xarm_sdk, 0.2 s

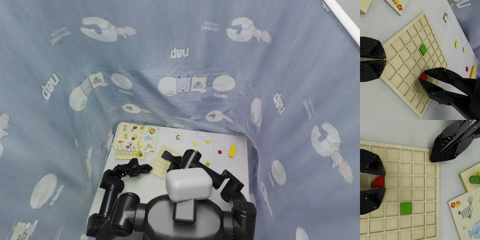R 375 111 22, 15 38 -91, 93 -38 0, 24. L 367 239 15, 34 -72 -61, -91 -42 -1, 0. Camera -95 15 1438, 52 3 -85, 8 -100 1
right.set_servo_cartesian([375.2, 110.8, 21.7, -180.0, -24.1, 68.0])
right.set_gripper_position(220)
left.set_servo_cartesian([367.3, 239.0, 14.5, -179.1, -52.5, -65.6])
left.set_gripper_position(0)

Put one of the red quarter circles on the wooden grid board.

right.set_servo_cartesian([375.3, 109.7, 19.7, -179.9, -24.0, 67.9])
left.set_servo_cartesian([365.2, 240.8, 9.7, -179.9, -51.9, -64.6])
